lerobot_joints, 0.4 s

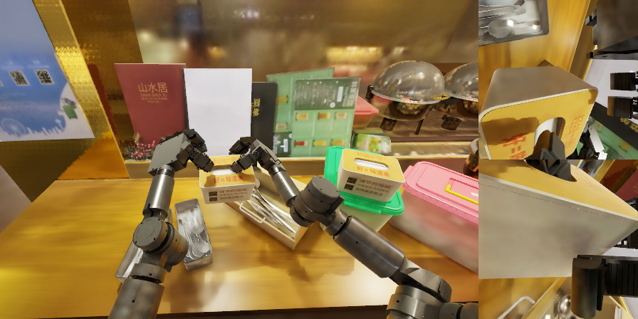R joints -61 107 -137 74 113 34 116, 613 17 291, -1 87 -49, -97 11 22, 44, tips -58 -65 137, -70 -118 137, -43 -129 132, -6 -90 62. L joints -92 -124 -79 96 -72 10 -100, 576 114 332, 28 -65 -71, 90 43 -4, 70, tips -58 72 136, -70 148 128, -49 176 130, -11 105 32. Torso joints 28. Base. Camera 53 -1 707, 81 0 -58, 1 -100 0
{"right_j1.pos": -61.3, "right_j2.pos": 107.0, "right_j3.pos": -137.3, "right_j4.pos": 74.5, "right_j5.pos": 112.7, "right_j6.pos": 33.7, "right_j7.pos": 115.7, "right_grip.pos": 36, "right_thumb_x.pos": -58.0, "right_thumb_y.pos": -64.6, "right_thumb_z.pos": 136.9, "right_index_x.pos": -70.3, "right_index_y.pos": -117.7, "right_index_z.pos": 137.3, "right_middle_x.pos": -43.4, "right_middle_y.pos": -129.2, "right_middle_z.pos": 132.4, "right_ring_x.pos": -5.8, "right_ring_y.pos": -89.6, "right_ring_z.pos": 62.2, "left_j1.pos": -91.6, "left_j2.pos": -123.5, "left_j3.pos": -78.6, "left_j4.pos": 95.8, "left_j5.pos": -71.6, "left_j6.pos": 10.0, "left_j7.pos": -100.3, "left_grip.pos": 54, "left_thumb_x.pos": -57.7, "left_thumb_y.pos": 72.2, "left_thumb_z.pos": 135.8, "left_index_x.pos": -70.2, "left_index_y.pos": 147.9, "left_index_z.pos": 128.2, "left_middle_x.pos": -49.2, "left_middle_y.pos": 176.0, "left_middle_z.pos": 130.0, "left_ring_x.pos": -11.1, "left_ring_y.pos": 104.6, "left_ring_z.pos": 31.8, "t1.pos": 28.1, "forward.pos": 0.0, "left.pos": 0.0, "turn_left.pos": 0.0}

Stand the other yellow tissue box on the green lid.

{"right_j1.pos": -56.8, "right_j2.pos": 95.0, "right_j3.pos": -136.5, "right_j4.pos": 86.5, "right_j5.pos": 128.5, "right_j6.pos": 39.3, "right_j7.pos": 107.4, "right_grip.pos": 8, "right_thumb_x.pos": -58.0, "right_thumb_y.pos": -64.6, "right_thumb_z.pos": 136.9, "right_index_x.pos": -70.3, "right_index_y.pos": -117.7, "right_index_z.pos": 137.3, "right_middle_x.pos": -43.4, "right_middle_y.pos": -129.3, "right_middle_z.pos": 132.4, "right_ring_x.pos": -5.7, "right_ring_y.pos": -89.8, "right_ring_z.pos": 62.8, "left_j1.pos": -90.9, "left_j2.pos": -113.3, "left_j3.pos": -81.1, "left_j4.pos": 101.9, "left_j5.pos": -76.3, "left_j6.pos": -10.9, "left_j7.pos": -100.7, "left_grip.pos": 96, "left_thumb_x.pos": -61.9, "left_thumb_y.pos": 49.9, "left_thumb_z.pos": 146.0, "left_index_x.pos": -89.6, "left_index_y.pos": 183.6, "left_index_z.pos": 128.3, "left_middle_x.pos": -69.0, "left_middle_y.pos": 211.6, "left_middle_z.pos": 122.8, "left_ring_x.pos": -11.0, "left_ring_y.pos": 104.6, "left_ring_z.pos": 32.2, "t1.pos": 28.1, "forward.pos": 0.0, "left.pos": 0.0, "turn_left.pos": 0.0}
